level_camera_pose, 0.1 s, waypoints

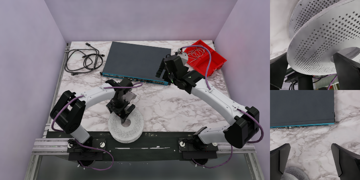R 163 746 499, -5 64 77, 94 30 -18, 87. L -98 908 325, 12 99 -12, 75 -17 -64, 87. Camera 965, 0 88 48, 100 0 0
R541686375495564577594530482087 L475727331512599488575483436087

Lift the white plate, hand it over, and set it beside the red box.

R541687374 L475727331512599488575483436047
